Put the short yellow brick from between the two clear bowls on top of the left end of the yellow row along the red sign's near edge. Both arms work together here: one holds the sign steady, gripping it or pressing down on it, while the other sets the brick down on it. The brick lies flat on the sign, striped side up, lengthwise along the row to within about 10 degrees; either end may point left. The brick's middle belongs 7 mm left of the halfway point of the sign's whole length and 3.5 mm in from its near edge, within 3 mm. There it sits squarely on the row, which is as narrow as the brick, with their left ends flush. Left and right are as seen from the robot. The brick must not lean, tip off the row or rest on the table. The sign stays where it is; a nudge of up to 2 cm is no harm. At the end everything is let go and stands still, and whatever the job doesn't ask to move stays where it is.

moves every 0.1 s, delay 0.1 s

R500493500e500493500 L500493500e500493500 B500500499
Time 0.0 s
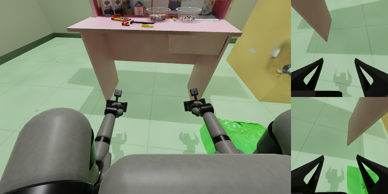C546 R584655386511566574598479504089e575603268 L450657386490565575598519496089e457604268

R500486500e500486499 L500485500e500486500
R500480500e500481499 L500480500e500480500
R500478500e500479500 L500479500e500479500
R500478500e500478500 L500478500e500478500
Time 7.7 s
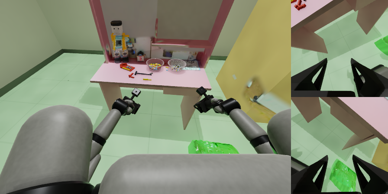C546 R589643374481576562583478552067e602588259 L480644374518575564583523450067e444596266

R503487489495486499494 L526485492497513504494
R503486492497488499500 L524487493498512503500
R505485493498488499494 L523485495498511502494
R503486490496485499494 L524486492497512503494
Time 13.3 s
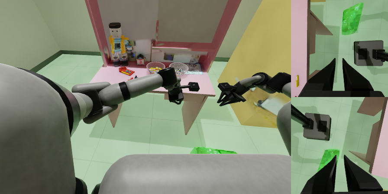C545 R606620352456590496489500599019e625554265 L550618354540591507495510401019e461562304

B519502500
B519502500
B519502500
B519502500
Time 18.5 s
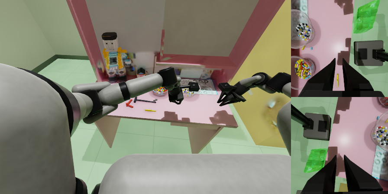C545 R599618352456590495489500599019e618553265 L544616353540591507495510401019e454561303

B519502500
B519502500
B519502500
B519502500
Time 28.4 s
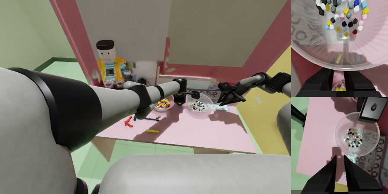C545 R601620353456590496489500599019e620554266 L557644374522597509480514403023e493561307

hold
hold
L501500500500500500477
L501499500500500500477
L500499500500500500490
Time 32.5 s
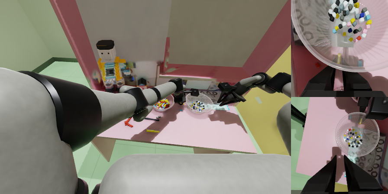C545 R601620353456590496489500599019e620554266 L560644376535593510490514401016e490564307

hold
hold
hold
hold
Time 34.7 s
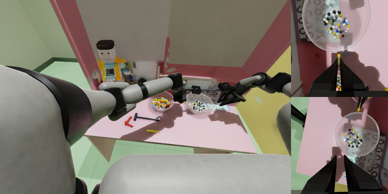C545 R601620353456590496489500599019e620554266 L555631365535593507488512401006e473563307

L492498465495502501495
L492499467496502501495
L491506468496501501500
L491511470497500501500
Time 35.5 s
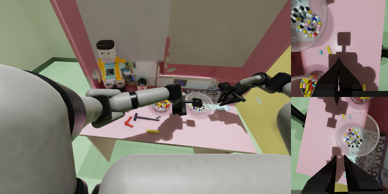C545 R601620353456590496489500599019e620554266 L551635346534594499485504401000e463567304

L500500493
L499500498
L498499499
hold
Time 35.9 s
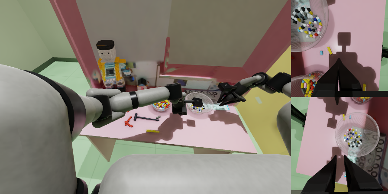C545 R601620353456590496489500599019e620554266 L551634345534594499484504401000e463567304

hold
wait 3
L503502505500494502500
L506505511499487504500
L513505512499485504500
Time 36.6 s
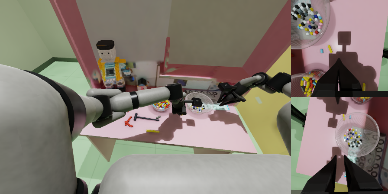C545 R601620353456590496489500599019e620554266 L551635346532595501490504401000e465567304

L513504512499485503500
L513504512499485503500
L510504512499486503500
L509502507500491502500
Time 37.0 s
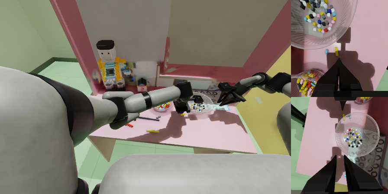C545 R601620353456590496489500599019e620554266 L554638351525597505511502401000e475570305

L508502506500494501500
L505503507500494502500
L504503507500494502500
L505501503500496500500
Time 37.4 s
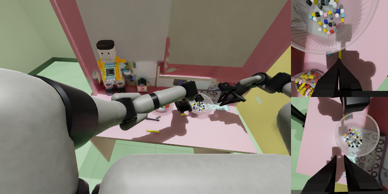C545 R601620353456590496489500599019e620554266 L556640354521597507520503402000e482571304

L504502503
L501504504
L502505505
L504502504
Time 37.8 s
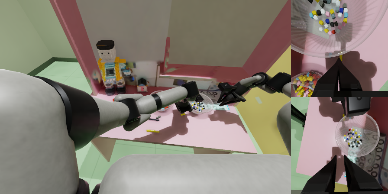C545 R601620353456590496489500599019e620554266 L556642355521598508523503403000e484571304

L504499503
L503498502
L501499502
L501499502
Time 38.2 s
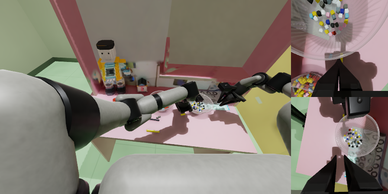C545 R601620353456590496489500599019e620554266 L557642355521597508523503403000e485571304

L501499502
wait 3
L501502501
L501505502
L501505502
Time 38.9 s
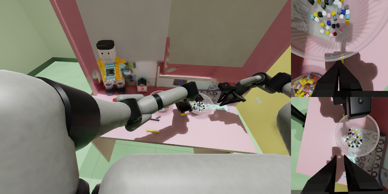C545 R601620353456590496489500599019e620554266 L557643356521597508523503403000e485572304

L501502501
L501500500
L501500500
L500501500
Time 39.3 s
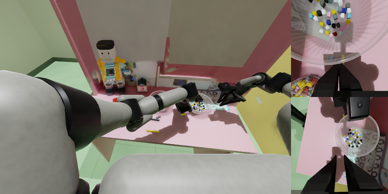C545 R601620353456590496489500599019e620554266 L557644356521597508523503403000e486572304

L500502500
hold
L500501500
L500502500
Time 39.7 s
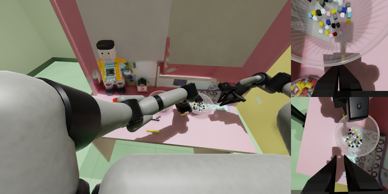C545 R601620353456590496489500599019e620554266 L558644356521597508523503403000e486572303

L500500500
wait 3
L501500496499500499500
L501499493498500498500
L501500489496504498500
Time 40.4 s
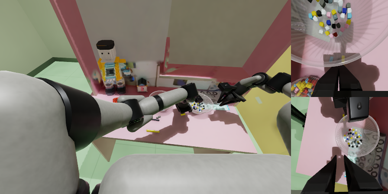C545 R601620353456590496489500599019e620554266 L558644356522597508523503403000e486572303

L501500487495508498500
L501501484494511501500
L501501483493512504500
L501499484494512507500
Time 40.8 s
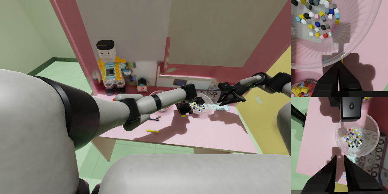C545 R601620353456590496489500599019e620554266 L559644352523597500513497401000e485570304

L500498484495511509500
L501497485496510510500
L501497487497509510500
L502496488499508506500
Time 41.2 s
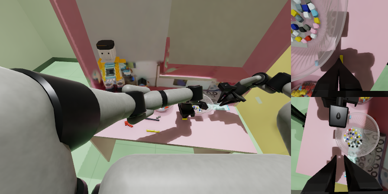C545 R601620353456590496489500599019e620554266 L559645346510599492499492400000e489564306

L501496488499506503500
L498495490499503502500
L497494491
L497487496502500498500
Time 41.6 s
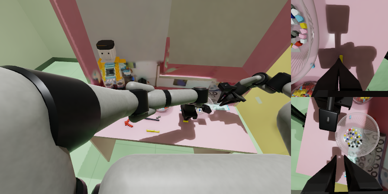C545 R601620353456590496489500599019e620554266 L559643342505599491492491401000e491562306

L497481502505500494500
L495487505504499496500
L493496504
L496500500
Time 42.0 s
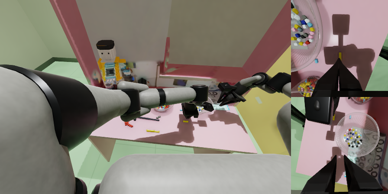C545 R601620353456590496489500599019e620554266 L560638342512599495491496400000e485562307

L497500500
L497500500
L498499500
hold
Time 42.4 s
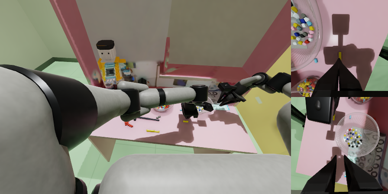C545 R601620353456590496489500599019e620554266 L559638342511599495492496400000e485562307

hold
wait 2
R494501497501505503500 L492487500
R488502495502511506500 L485474500
R489506492502510506500 L484473502
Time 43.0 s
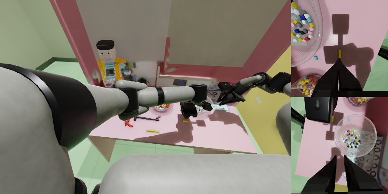C545 R599619353454589499493497600019e621552264 L557636342510599495492496400000e483560307

R492508490501510506505 L480476503
R489506492502512507505 L473478502
R490505492501510505500 L475481503
R490506491501510505500 L472485505
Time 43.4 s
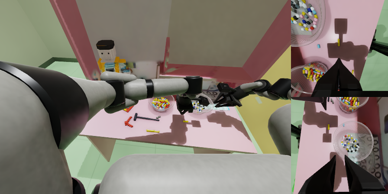C545 R594620351446584511509493599023e623546260 L549627342510599495492496400000e473555309

R488507491501512506500 L470486502
R490506491501510505500 L472487503
R491506491501510505506 L471487504
R488504492502512507506 L471485502
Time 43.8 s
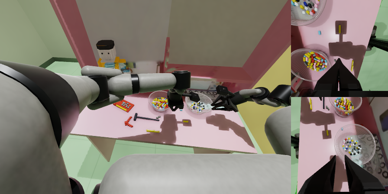C545 R590621349442579521524492597024e624539259 L537622344510599496493496400000e463550308

R488504492502510506500 L474486503
R489504492502510506500 L472488505
R487503494503512507500 L470488503
R488503493502510506500 L473489504
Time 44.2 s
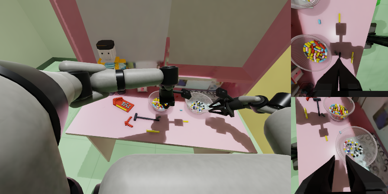C545 R586623346440573533539491592028e623535258 L526618344510599495493496400000e453546306

R487504492502511507505 L473492506502496496500
R485504493503514508505 L475494505503493492500
R482505490503514509506 L468499507503491490500e463505478
R483505490503514509500 L463503506502490491500e463505475
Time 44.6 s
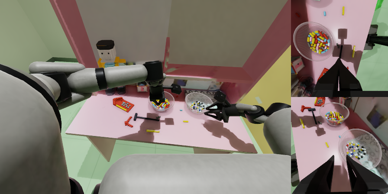C545 R580624344440565546555492583033e623533258 L515614347517599500499500400000e441544300

R489503494502510506500 L471502506502493494500
R490503494502510506500 L475501505502494493500
R489501496503512508500 L473500505503493490500
R489504493501510507500 L472501506503492493500
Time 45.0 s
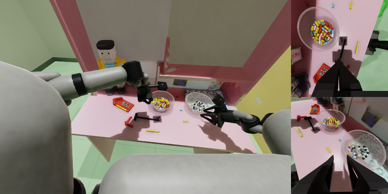C545 R576625342442557559568493573035e623535257 L503614350528596506510503401000e430546292

R491504495501510507506 L469504504502492494500
R491502498503513508506 L474501504502493490500
R492503496502511506500 L474500506503493493500
R488506495501511504500 L471503505502492494500
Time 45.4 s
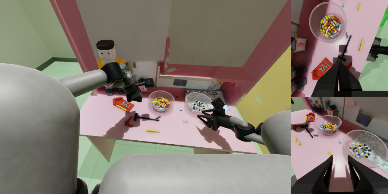C545 R573626340447550569578498562040e623539256 L491613353536592513522506403000e421547283

R486506498501514502500 L472502504502492491500
R485506497501511502500 L473500506503493493500
R486510496500511502500 L471502505503493494500
R487510500501514501500 L471501505503493491500
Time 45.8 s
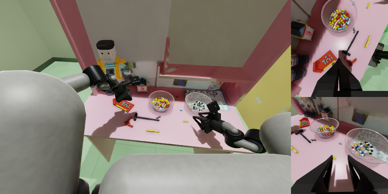C545 R568628340458547578588499548040e623546254 L480613356544587521532506406000e415545275

R485508499500511501500 L472501506503493494500
R490508498500512501500 L469503506502492495500
R494503499500509500500 L485499502501496495500
R491511488499514502500e462577427 L477495505502494495500
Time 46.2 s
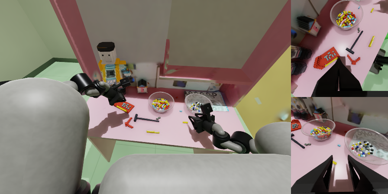C545 R562625344468543584593497537040e618558248 L468612356549582528542506409000e410539268

R492524480495513503500e460564440 L481495507503495494500
R491519488497514504500 L471501506503492494500
R490503503502514501500 L467502506503491492500
R492500504502513502500e446542473 L472501506502493494500
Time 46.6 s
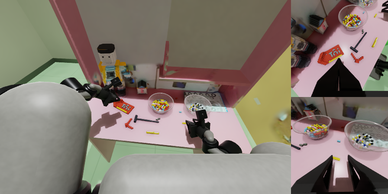C546 R563639339484545588598498519040e607589226 L463618358555576535549505413000e411543265

R494506500500510503500e457528482 L471500507503493494500
R496508501500507501500 L475499506503493492500
R494509501500505501500 L473500506502493494500
R498506500500504500500e475511492 L482501503501496497500
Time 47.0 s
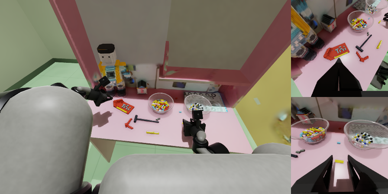C546 R560641340493544590600501507040e591601220 L452618361557569544559503419000e410542262

R502502501e476510490 L489499503502497496500
R500505499 L490499503502497496500
R499506498 L486500502501497497500
R499505499e482505493 L489499502501498497500
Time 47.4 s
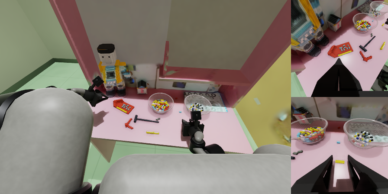C546 R560643340496543590600500504040e584604218 L446618362558566548563502422000e410542262

R499504499e477506491 L492499502501498497500
R500505498 L494500502501498497500
R500503498 L494499501
R500503499 L493499502501499498500
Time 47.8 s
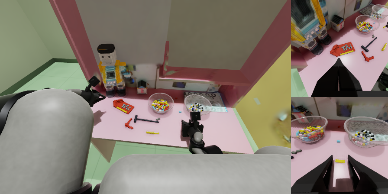C546 R560644341496543590600501504040e578606216 L442618363558563551566500425000e410542261

R500504499e484503495 L494498502502499498500
R500503499e484503495 L497499501
R500503497
R499502498
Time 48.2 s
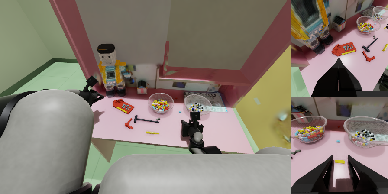C546 R560644341496543590600500504040e575607215 L440618364558562553567500426000e410542261

R499501498
R499501498
R500501498
hold
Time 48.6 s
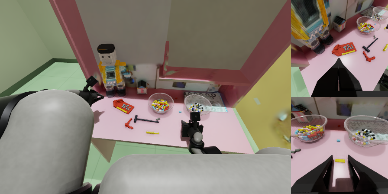C546 R560645340496544590600500504040e575607215 L440618364558562553567501426000e410542261

hold
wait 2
R500502500500501500500
R499504500500503500500
R500506500500503500500
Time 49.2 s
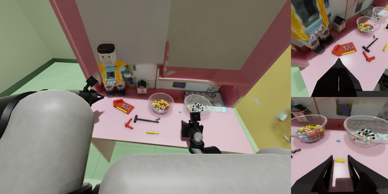C546 R560645340497544590600500504040e574607215 L440618364559561553567500425000e410542261

R500506501e484503499
R502504501e484503498
R500504500
R501504499
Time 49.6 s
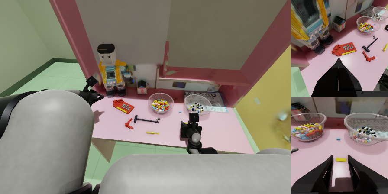C546 R559648340498544590600500502040e569608215 L440618364559561553567500425000e410542261

R501502500
R501502501
R500503501e490501499
R500502501e489501499
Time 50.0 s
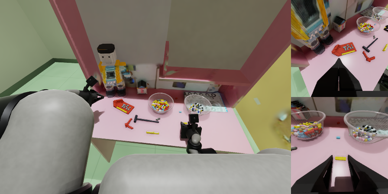C546 R559649340498544590600500502040e569608214 L440618364559561553567500425000e410542261

R500503499
R501504499
R500500500
hold
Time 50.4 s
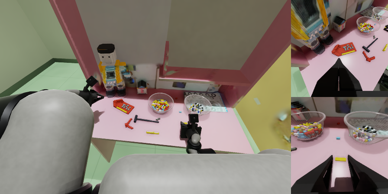C546 R559649341498543590600500502040e566609214 L440618364559561553567500425000e410542261

hold
hold
R500500500500500500460
R500500500500500500460
R500499500500500500474
